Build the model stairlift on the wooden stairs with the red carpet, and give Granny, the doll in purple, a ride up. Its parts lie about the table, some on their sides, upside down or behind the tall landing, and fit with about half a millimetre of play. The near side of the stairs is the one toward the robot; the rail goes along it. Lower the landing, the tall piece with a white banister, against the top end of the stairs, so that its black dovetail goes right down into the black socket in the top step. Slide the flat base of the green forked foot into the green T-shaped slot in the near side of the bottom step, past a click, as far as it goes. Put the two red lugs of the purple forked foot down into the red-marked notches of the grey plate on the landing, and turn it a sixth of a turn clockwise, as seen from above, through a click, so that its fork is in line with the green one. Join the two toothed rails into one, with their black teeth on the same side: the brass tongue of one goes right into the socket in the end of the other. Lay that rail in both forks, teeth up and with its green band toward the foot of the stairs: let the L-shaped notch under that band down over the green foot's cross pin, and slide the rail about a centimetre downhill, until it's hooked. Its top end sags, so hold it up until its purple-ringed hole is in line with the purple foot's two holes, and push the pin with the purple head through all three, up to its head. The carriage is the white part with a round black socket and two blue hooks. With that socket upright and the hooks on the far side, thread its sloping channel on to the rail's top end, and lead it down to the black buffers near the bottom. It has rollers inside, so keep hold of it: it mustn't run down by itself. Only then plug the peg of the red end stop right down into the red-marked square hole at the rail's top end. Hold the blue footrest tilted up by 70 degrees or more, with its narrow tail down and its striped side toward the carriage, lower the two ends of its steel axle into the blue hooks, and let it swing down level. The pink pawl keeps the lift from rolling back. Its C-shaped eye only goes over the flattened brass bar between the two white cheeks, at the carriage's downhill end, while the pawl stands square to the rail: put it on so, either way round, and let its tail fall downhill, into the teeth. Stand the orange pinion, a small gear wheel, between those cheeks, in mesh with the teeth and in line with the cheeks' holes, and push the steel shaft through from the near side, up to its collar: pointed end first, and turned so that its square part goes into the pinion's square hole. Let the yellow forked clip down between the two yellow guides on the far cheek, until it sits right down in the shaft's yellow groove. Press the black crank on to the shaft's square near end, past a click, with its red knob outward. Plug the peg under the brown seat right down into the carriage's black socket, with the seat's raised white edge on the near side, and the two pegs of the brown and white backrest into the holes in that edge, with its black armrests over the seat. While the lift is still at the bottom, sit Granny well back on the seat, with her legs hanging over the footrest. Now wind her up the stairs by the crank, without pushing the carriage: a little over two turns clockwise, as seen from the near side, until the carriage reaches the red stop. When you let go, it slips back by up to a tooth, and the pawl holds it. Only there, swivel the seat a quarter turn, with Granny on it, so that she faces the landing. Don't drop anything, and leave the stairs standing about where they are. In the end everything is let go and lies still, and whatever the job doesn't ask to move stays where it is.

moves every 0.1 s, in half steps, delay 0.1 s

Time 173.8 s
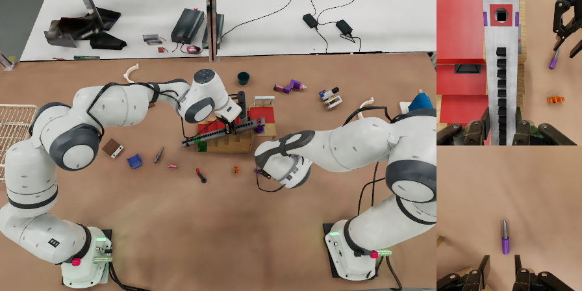C564 R545787366468594515458500409035e606637315 L515763400531595497501497400033e401658338

R489506503
R495504501
hold
hold
hold
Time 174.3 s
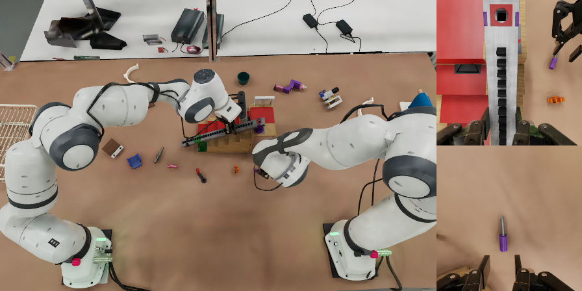C564 R543788367467593514459499409035e605638317 L515763400531595497501497400033e401658338

R503498502
R502498501
hold
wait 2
R496512502
R492528505
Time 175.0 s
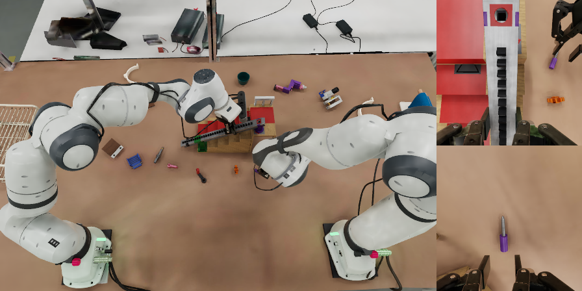C564 R544788367467593514459500409035e605638318 L515763400531595497501497400033e401658338

R485542510
R480552514
R480550514
R480546509
R482538506
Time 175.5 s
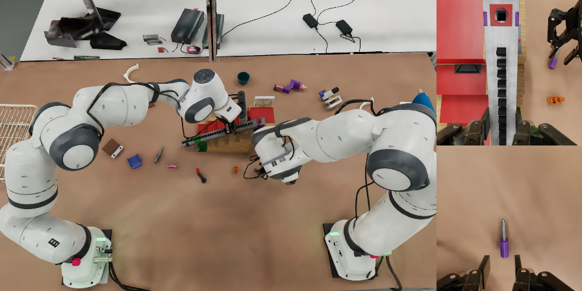C564 R542794368467593515459500409035e599642322 L515763400531595497501497400033e401658338

R482530506
R486524508
R487522506
R489522507
R490518505
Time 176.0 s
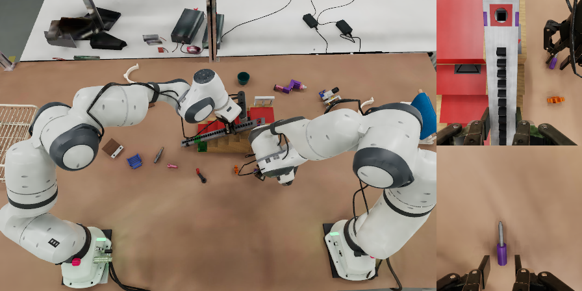C564 R541798368468594514459500409035e595645324 L515763400531595497501497400033e401658338

R491516506
R492514505
R494510506
R495508504
R495506504
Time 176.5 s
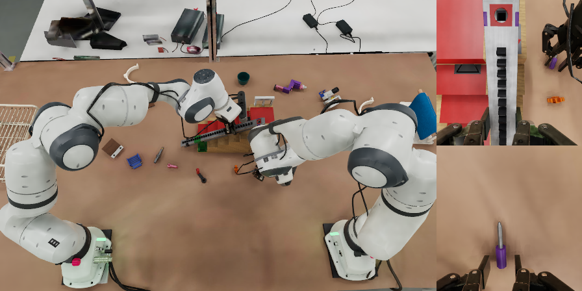C564 R540800368468594514459500409035e593646325 L515763400531595497501497400033e401658338

R495506504
R497506505
R498506503
R499504502
hold
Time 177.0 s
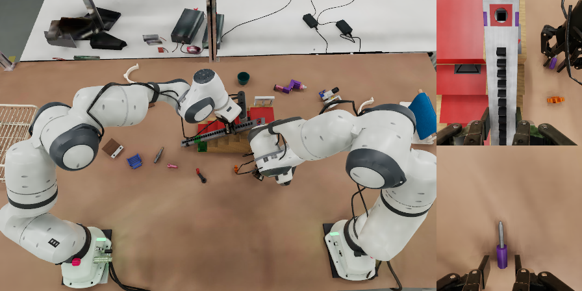C564 R540800369467593514459500409035e592646324 L515763400531595497501497400033e401658338

hold
hold
hold
R500500500500500500465
R500500500500500500465
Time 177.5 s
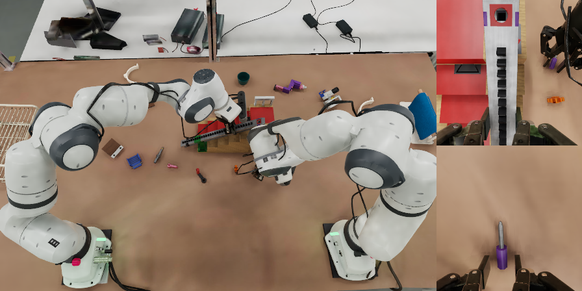C564 R539800369467593514459500409035e592647324 L515763400531595497501497400033e401658338

R500500500500500500465
R500500500500500500481
R500500500500500500488
R500500500500500500488
R500500500500500500488
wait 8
R500494500
R500488500
R500480500
R501470498
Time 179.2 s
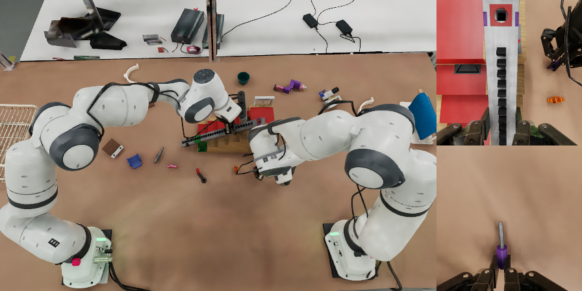C564 R539800369467593514459500409012e592646325 L515763400531595497501497400033e401658338

R504460500
R506452501
R511444502
R514438499
R520430498504492500490
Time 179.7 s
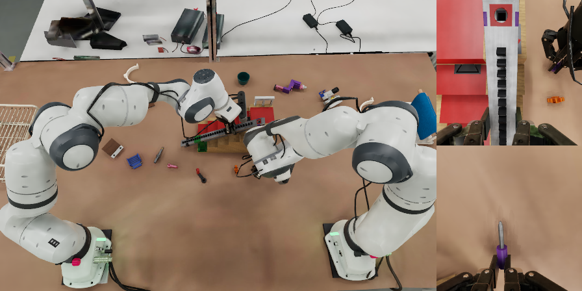C564 R537797369467594513459498409012e596645327 L515763400531595497501497400033e401658338

R521430501506486501490e566448430
R524440498505486499490e548448412
R529444492505474499490e536446391
R528438477508462498490
R528432482512454500490
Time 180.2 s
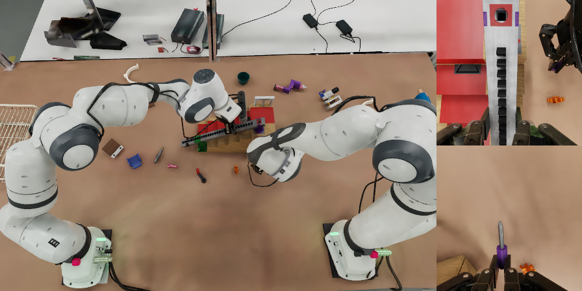C564 R537789371464593510471499404012e605640323 L515763400531595497501497400033e401658338

R525432489514450499490
R523438493514448499490
R526446495514448499490
R528452496515446502490
R529456499515446502490
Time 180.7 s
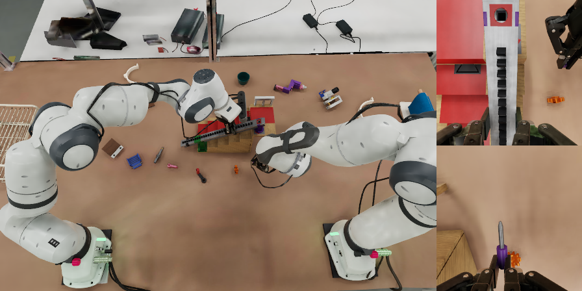C564 R536781370459591505499505400012e609636312 L515763400531595497501497400033e401658338

R529456499515446502490
R529458499515448502490
R527458498517448503490
R528458496517448503490
R525458497519448504490
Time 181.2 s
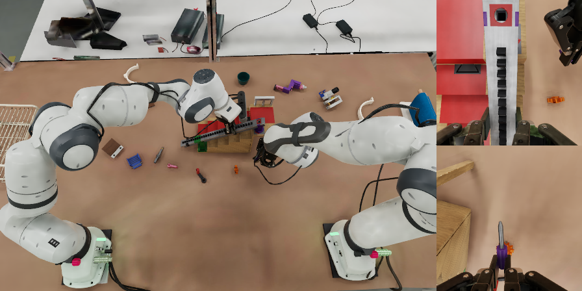C564 R537774370454589497534515407012e613634306 L515763400531595497501497400033e401658338

R525460497519448504490
R524460498519450504490
R524460498519450504490
R522458499519450507490
R521458501519450507490
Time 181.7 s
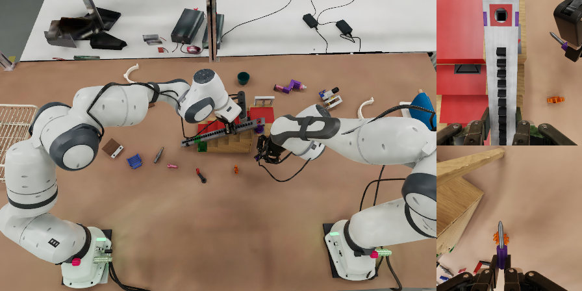C564 R538769370450586492557525422012e615633303 L515763400531595497501497400033e401658338

R520458503518450509490
R520458503518450509490
R521460504520450510490
R521460504520452510490
R522460502520452510490
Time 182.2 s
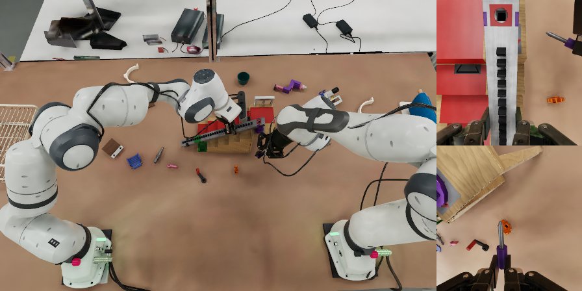C564 R538763371446583484576540450012e617633301 L515763400531595497501497400033e401658338

R522458502520452510490
R521456504522452511490
R521456504521454512490
R522454506521454512490 L500500500
R524454507521454512490 L498498499499500497490
